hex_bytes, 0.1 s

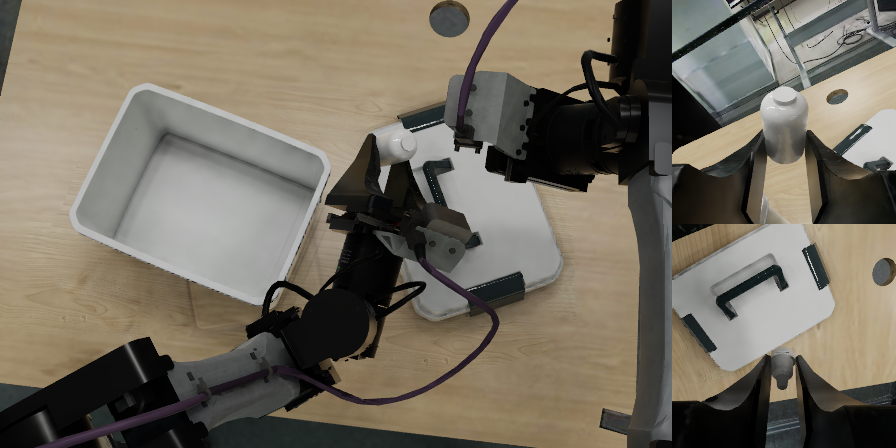R 175 739 244, -51 82 25, 16 -19 97, 19. L 49 762 250, 29 -13 95, 87 45 -20, 30. Camera 949, 0 97 23, 100 0 0

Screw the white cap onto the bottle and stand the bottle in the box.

89981B7ED8157FD788FFF7F78057F97F87F87FDFFF
